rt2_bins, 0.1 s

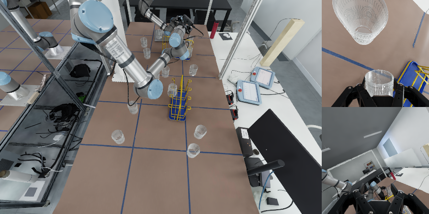R 548 41 522, 31 95 3, 83 -25 -50, 88. L 595 505 29, 16 -21 -97, 41 -88 26, 78. Camera 403 -1122 1004, -2 57 -82, 100 5 1

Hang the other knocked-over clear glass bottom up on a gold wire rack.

0 128 128 128 128 128 128 0 128 128 132 128 128 128 139
